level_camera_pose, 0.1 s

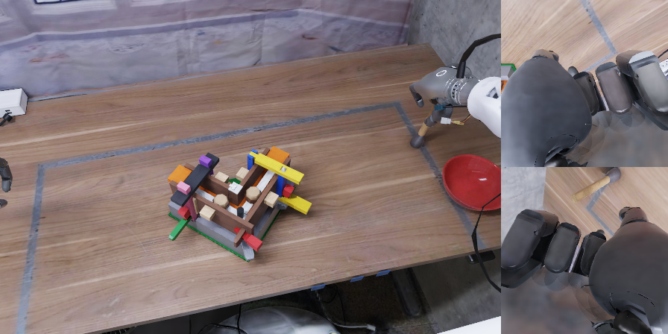R 396 671 606, 27 94 22, 14 19 -97, 34, tips -33 -136 248, -31 -180 250, -8 -135 151, 11 -139 143, 32 -146 135. L -459 640 372, 19 98 -5, -24 10 97, 23, tips -21 151 239, -20 180 239, 0 141 147, 18 144 139, 35 150 128. Camera 883, 0 83 56, 100 0 0
R599668402527594522514519403034t500500500i500500500m500500500r500500500l500500500 L385660343519598495476510597023t500500500i500500500m500500500r500500500l500500500

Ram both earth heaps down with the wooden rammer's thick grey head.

R598663401513598515509513401036t500499500i500501500 L385660343519598495476510597025i500499500
